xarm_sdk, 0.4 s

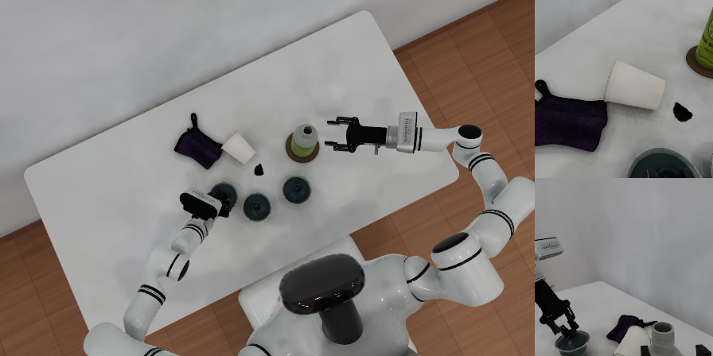R 360 -227 207, 56 80 -24, 82 -57 1, 49. L 362 102 80, 36 -48 -80, -80 -60 0, 26. Camera 180 49 1402, 13 -6 -99, -46 -89 0
right.set_servo_cartesian([359.8, -226.9, 207.4, 178.8, -76.1, 56.4])
right.set_gripper_position(673)
left.set_servo_cartesian([362.0, 101.5, 80.2, -179.7, -36.6, -53.6])
left.set_gripper_position(353)

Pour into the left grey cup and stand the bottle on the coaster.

right.set_servo_cartesian([377.0, -205.2, 200.5, 178.9, -76.1, 56.3])
right.set_gripper_position(684)
left.set_servo_cartesian([360.7, 101.6, 97.5, -180.2, -36.7, -53.4])
left.set_gripper_position(202)
